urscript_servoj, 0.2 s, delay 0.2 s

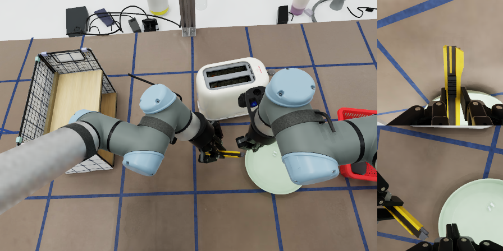R joints 98 -91 122 -123 -91 -5, 413 -178 129, 0 0 -100, 22 -98 0, 3. L joints -114 -110 -113 -45 58 -95, 415 -85 85, -16 -48 -87, 95 -31 0, 20. Camera 173 -23 799, 43 4 -90, -2 -100 -6
servoj([1.7128, -1.5904, 2.1307, -2.1419, -1.5833, -0.0794]) # right
rq_move(246) # right
servoj([-1.9876, -1.9142, -1.9683, -0.7833, 1.0201, -1.6563]) # left
rq_move(196) # left

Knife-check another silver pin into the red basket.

servoj([1.3098, -1.5659, 2.1176, -2.1578, -1.5707, -0.2417]) # right
rq_move(255) # right
rq_move(255) # left
